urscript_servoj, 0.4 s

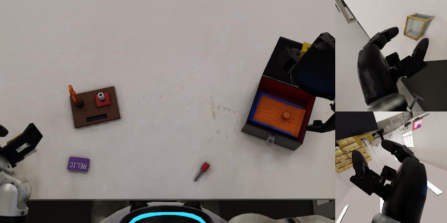R joints -25 -90 9 12 -56 -48 -21, 330 -282 232, 70 -30 -64, 40 91 2, 49, tips 2 54 133, 0 114 129, -40 44 61. L joints 20 45 14 -28 42 50 -35, 223 333 58, 15 -20 -97, -82 -57 -1, 58, tips -6 -52 133, -7 -119 135, -41 -42 56. Camera 0 -15 874, 34 0 -94, -2 -100 -1
servoj([-0.4409, -1.5641, 0.1489, 0.2065, -0.9852, -0.8351, -0.3613]) # right
rq_move(121) # right
set_thumb([0.002, 0.054, 0.133]) # right
set_index([0.000, 0.114, 0.129]) # right
set_middle([-0.040, 0.044, 0.061]) # right
servoj([0.3511, 0.7906, 0.2428, -0.4893, 0.7276, 0.8727, -0.6120]) # left
rq_move(99) # left
set_thumb([-0.006, -0.052, 0.133]) # left
set_index([-0.007, -0.119, 0.135]) # left
set_middle([-0.041, -0.042, 0.056]) # left

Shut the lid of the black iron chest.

servoj([-0.4288, -1.5631, 0.1459, 0.2094, -0.9852, -0.8269, -0.3638]) # right
rq_move(102) # right
rq_move(109) # left
set_index([-0.007, -0.120, 0.135]) # left
